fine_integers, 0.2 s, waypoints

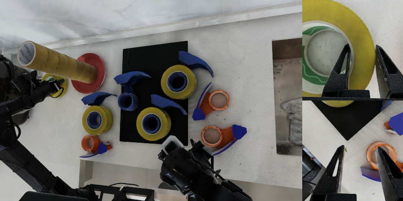R 197 -118 154, 35 34 -87, 70 -71 1, 42. L 493 524 40, 57 8 -82, 15 -99 1, 29. Camera 277 -211 719, 12 34 -93, -3 -94 -34
19689,-11845,15392,-26574,-10910,-6940,4239,49281,52366,4025,-29503,-2300,-9430,2940

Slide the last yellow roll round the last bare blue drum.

19273,-12262,15619,-26599,-10926,-6963,4314,49282,52365,4026,-29503,-2300,-9430,0
